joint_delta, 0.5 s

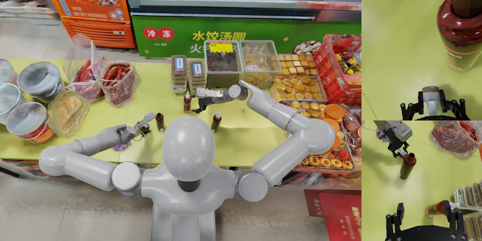R joints 122 49 -126 -102 66 4 38, 446 -31 301, 18 75 -64, 94 7 33, 69. L joints -89 72 127 -115 -69 20 18, 426 256 56, 61 -21 -76, -61 -75 -28, 27. Camera -186 31 1258, 48 1 -88, 3 -100 1

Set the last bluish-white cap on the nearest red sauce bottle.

R500500500500500500500501 L383476511455633681383483
